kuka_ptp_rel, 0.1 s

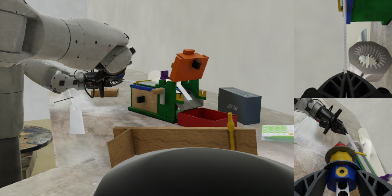R joints 47 3 -61 -131 35 -11 27, 343 -80 179, 33 89 -31, 80 -9 59, 36. L joints 110 -19 -69 -122 29 27 25, 460 250 105, 98 -20 0, 0 1 -100, 3. Camera 49 -1060 294, 37 91 -19, 93 -37 0

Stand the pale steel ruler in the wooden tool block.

R: GRIP(22.5)
L: PTP_REL {A1 -1.65, A2 -1.11, A3 1.25, A4 -0.20, A5 1.36, A6 0.68, A7 -1.60}
L: GRIP(0.0)
